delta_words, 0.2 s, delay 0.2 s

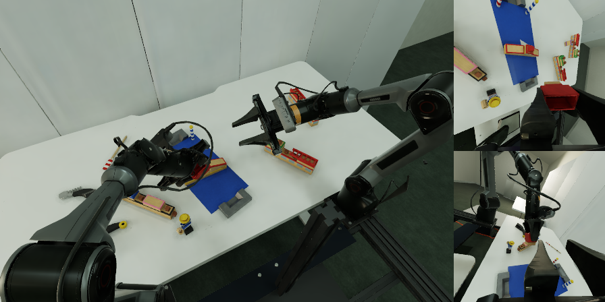R 35 506 471, -94 14 -30, -33 -41 85, 45. L -76 588 422, 41 78 47, 70 -60 39, 51. Camera 804, 0 78 63, 100 0 0

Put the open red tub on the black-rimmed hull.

R right 2 down 10 near 2 tipaway 1 tipright 2 open 1 L left 61 down 78 near 21 tipnear 25 ccw 23 tipleft 11 close 41
